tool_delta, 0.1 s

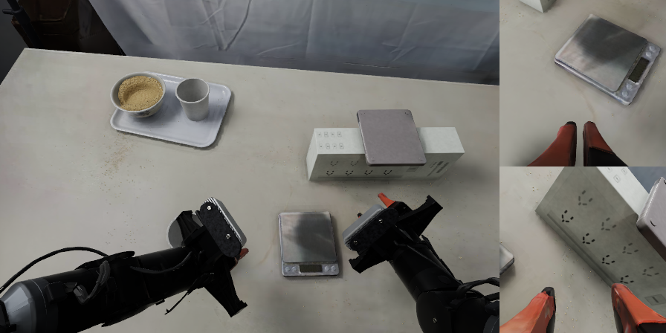R 220 548 229, -9 55 83, 66 -59 46, 43. L -18 536 154, 56 73 39, 54 3 -84, 2. Camera 642, 0 86 50, 100 0 0

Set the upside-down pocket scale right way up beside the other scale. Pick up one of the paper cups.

R504522495487501479506 L494484472504508496499
